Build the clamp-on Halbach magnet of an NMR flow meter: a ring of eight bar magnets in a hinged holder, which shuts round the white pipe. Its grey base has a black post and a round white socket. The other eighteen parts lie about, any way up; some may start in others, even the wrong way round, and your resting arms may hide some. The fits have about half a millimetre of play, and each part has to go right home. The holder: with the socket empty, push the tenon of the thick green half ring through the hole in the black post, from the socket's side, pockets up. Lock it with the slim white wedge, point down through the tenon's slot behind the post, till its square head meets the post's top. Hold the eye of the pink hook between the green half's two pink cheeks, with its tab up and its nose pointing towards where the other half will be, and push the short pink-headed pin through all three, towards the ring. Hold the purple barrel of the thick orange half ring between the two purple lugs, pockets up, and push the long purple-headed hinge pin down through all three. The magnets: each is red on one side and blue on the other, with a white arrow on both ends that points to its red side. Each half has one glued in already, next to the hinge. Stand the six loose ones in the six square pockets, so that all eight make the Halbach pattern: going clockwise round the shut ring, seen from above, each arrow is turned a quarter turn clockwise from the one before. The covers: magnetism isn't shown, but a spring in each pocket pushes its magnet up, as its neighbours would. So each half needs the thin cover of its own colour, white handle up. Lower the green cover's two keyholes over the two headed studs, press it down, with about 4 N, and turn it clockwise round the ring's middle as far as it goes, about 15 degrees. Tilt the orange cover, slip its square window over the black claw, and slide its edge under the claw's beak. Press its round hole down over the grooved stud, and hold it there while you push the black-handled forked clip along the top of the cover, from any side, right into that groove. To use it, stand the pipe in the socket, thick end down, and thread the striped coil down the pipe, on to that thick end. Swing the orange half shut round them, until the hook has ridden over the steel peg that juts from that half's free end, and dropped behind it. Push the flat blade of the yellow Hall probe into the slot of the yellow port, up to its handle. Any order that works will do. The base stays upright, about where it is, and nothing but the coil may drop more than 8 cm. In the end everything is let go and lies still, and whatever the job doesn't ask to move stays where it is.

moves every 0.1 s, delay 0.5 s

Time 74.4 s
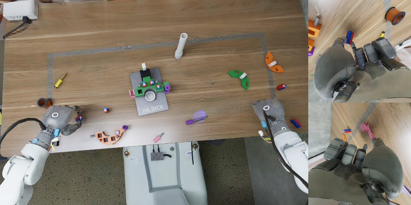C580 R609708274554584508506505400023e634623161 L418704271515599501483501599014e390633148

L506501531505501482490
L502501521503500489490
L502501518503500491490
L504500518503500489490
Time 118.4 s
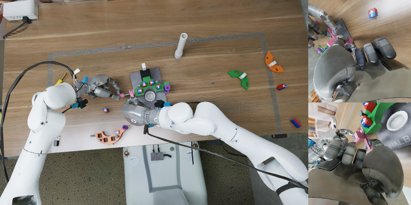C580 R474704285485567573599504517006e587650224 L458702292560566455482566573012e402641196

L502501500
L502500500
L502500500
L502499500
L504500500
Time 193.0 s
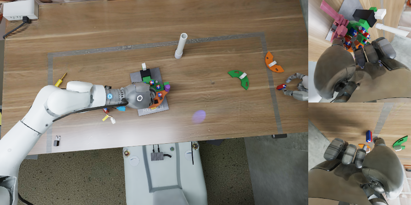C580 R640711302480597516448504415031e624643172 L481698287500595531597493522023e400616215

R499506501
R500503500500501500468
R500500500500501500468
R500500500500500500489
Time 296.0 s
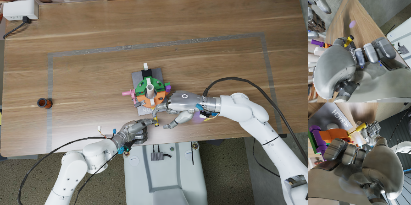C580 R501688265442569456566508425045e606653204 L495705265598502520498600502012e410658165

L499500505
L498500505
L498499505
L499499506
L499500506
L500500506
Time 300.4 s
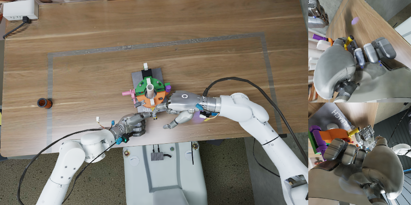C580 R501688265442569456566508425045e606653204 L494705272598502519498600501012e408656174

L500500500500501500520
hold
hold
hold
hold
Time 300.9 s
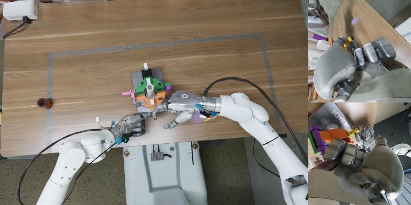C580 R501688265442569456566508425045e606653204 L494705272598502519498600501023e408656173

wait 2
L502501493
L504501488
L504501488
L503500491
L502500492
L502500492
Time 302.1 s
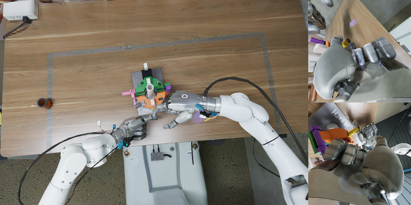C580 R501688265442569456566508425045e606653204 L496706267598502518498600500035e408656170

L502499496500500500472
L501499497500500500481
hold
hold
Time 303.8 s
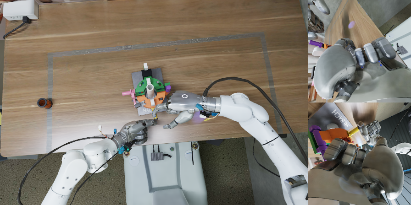C580 R501688265442569456566508425045e606653204 L496706265598503519497600500000e407656167

L500500505
L500499506
L501499506
L500500500
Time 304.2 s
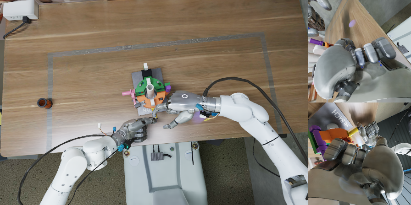C580 R501688265442569456566508425045e606653204 L495706267598503518497600500000e408656169

L500500500500500500500
hold
hold
hold
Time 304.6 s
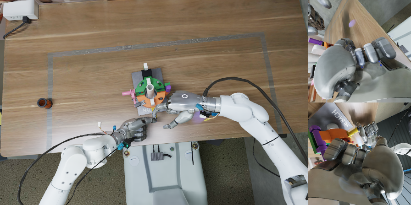C580 R501688265442569456566508425045e606653204 L496706267598503517497600499000e408656170

hold
R513493504 L491497496501500501514
R525486509 L482495490501501502506
R533482514 L476493487501501503500
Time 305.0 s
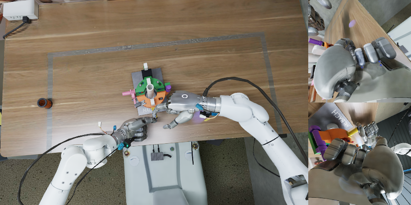C580 R501688265442569456566508425045e606653204 L496706267598503517498600500000e407656170

R522488510 L485495490
R521489509 L483488496503503504508
R526485509 L478479500504505507508
R532482513 L472473504506505509500
R522488510 L481480505505504506500e482478506
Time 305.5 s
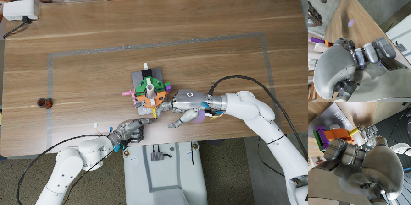C580 R508683267442568455566508426045e609650204 L490705265598505517495600501003e404653168

R521489509 L481481503504504506509e481474506
R526486510 L478479501504505508509
R532483514 L473475503505505510505
R522488510 L482481503504503506500
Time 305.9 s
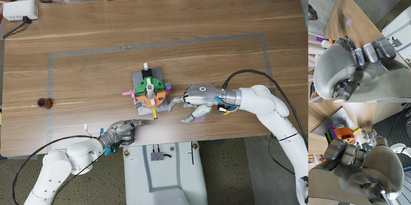C580 R518678270442568455566508426045e613646205 L481698264598512513487599506007e398646167

R509496505 L482481503504504506509e486472502
L478479501504505508509e484467502
L471474504506505510505
L483482502504504506500
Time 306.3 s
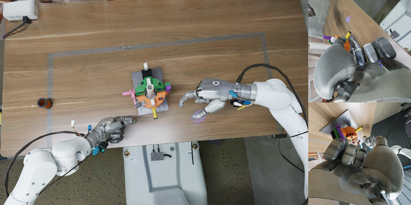C580 R526673273442568455567508426045e615643206 L474692265598520509479597511015e392638169

L482482502504504506509
L478479501504505508509
L471474504506505510505
L482482502504503506500
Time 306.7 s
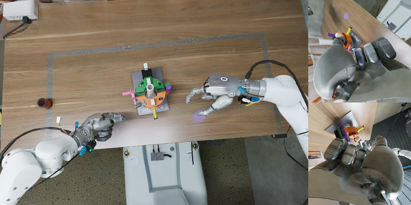C580 R530671275442569456566508425045e616641207 L464682267595531504469593520023e386626170

L482484501503503506507e498493498
L477482500504505508506e498492497
L472475504506505509500
L483483501503504506500
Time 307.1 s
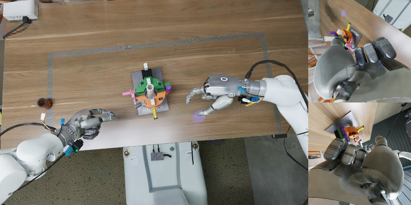C580 R530671275442569456566508425045e616641207 L456676268592539502462589526030e384619170

L481488501503504507506
L473489502505505509506e500496492
L469486504506506510500e500498490
L471492502506506509506
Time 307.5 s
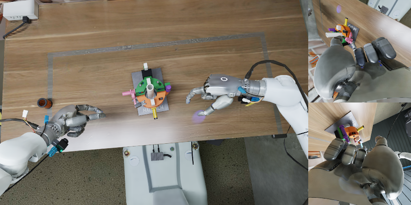C580 R530671275442569456566508425045e616641207 L447668270588548499455583534036e383613168

L470498503506506510505
L473502501505506508500
L472507502505506508506
L469512503505505509506
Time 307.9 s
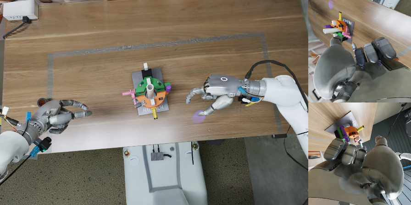C580 R530671275442569456566508425045e616641207 L435662272580560497447572544040e382609165

L470515502504505509500e503516489
L472519502504505508500e503519489
L475523503505505506500
L473526502505505507500
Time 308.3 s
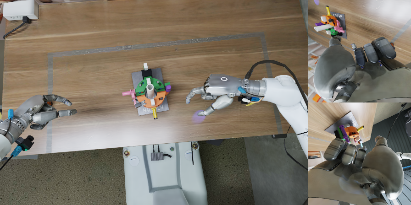C580 R530671275442569456566508425045e616641207 L424661274571570497442561555046e382610161

L481520500502503505500
L481520501502503505500
L476522503504504507500e504516495
L471527503504504508500e505519494
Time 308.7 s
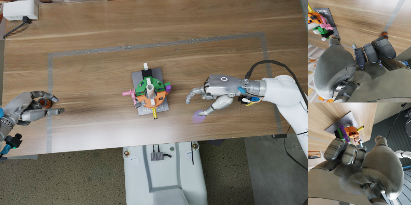C580 R530671275442569456566508425045e616641207 L410667277559581499439545565049e383615157

L484520501502503503500
L482518502503503504500
L475521504505504507500
L470527503505504508500
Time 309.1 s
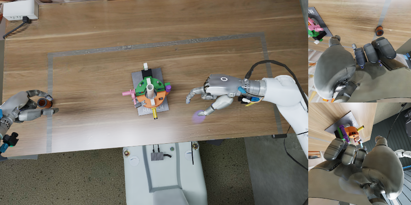C580 R530671275442569456566508425045e616641207 L400674279550587501439534572049e384618154

L481522500502503505500
L481521500502503505500e504512501
L476522504504504507500e504514503
L473524505505503507500
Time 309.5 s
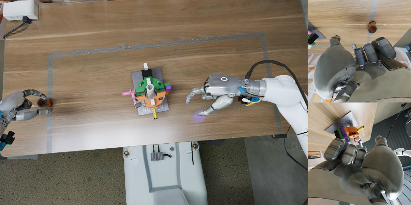C580 R530671275442569456566508425045e616641207 L392681281543590505441524577049e385622153

L480519502503502505500
L484516501502502504500
L485515502502503504500
L486514501502503504500
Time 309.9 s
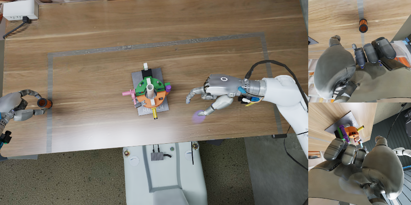C580 R530671275442569456566508425045e616641207 L383689283534594508444514582049e386625153

L488512501502502503500e503509504
L490510501501501503500e504510503
L493508501
L494506501501501501500
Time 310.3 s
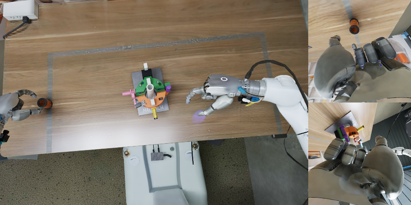C580 R530671275442569456566508425045e616641207 L376695284528595511447506584049e387627155

L494506501501501502500
L494507500501501502500
L495507500
L496505500
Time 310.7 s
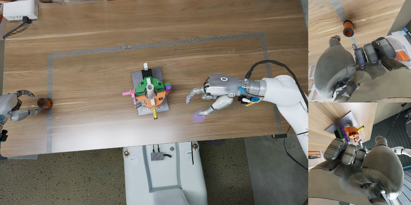C580 R530671275442569456566508425045e616641207 L372699285524596512448502586049e387629157

L498504499
L500502499
L501502499
L501502499
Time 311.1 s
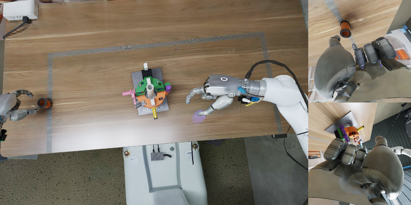C580 R530671275442569456566508425045e616641207 L369700285522597514450499587049e388630158

L501502499
L500502499
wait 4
L502511501501499500500
L504520502501498500500
L505521500500497500500
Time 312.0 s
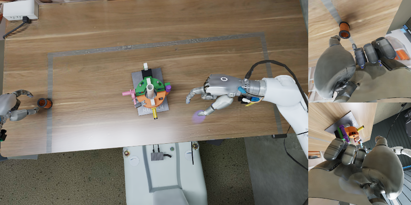C580 R530671275442569456566508425045e616641207 L369701285522597514450499586049e388631159

L504516501
L505512503
L504511502
L502508501
L501507502
L501507502
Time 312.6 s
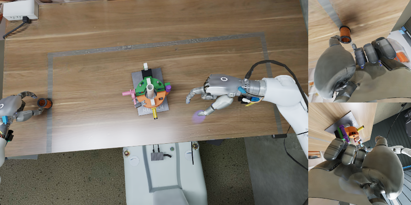C580 R530671275442569456566508425045e616641207 L370708285521597515447498585049e389634159

L502507502
L502507502
L501504502
L500501501500499500470
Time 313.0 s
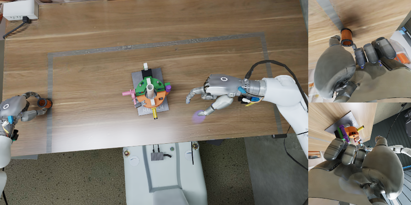C580 R530671275442569456566508425045e616641207 L371712286521597515447498585049e390636160

L500499501500499500470
L501499501500500500489
L500499501501500500490
L500499500500500500490
